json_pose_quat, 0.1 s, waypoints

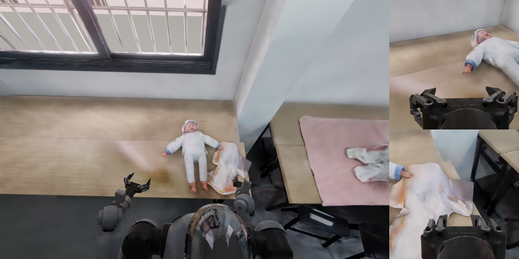R 331 -246 88, 62 -20 -76, -32 -95 0, 49. L 307 343 189, 80 -22 -56, -27 -96 -2, 102. Camera 24 53 1263, 48 0 -88, 2 -100 1
{"right": {"position": [0.331, -0.246, 0.088], "rotation": [0.053, 0.925, -0.150, 0.344], "gripper": 0.049}, "left": {"position": [0.307, 0.343, 0.189], "rotation": [0.058, 0.873, -0.125, 0.467], "gripper": 0.102}}

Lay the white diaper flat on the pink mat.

{"right": {"position": [0.337, -0.224, 0.074], "rotation": [0.061, 0.926, -0.181, 0.325], "gripper": 0.044}}
